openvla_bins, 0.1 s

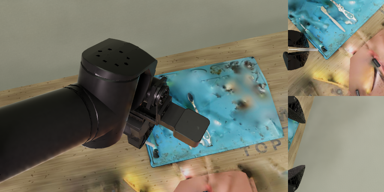R 289 -105 671, -57 -52 64, 81 -50 31, 92. L -2 94 779, 5 47 88, -53 76 -38, 6. Camera 761, 0 -55 -83

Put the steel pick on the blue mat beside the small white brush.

128 128 128 128 128 128 255 133 126 129 132 135 141 0
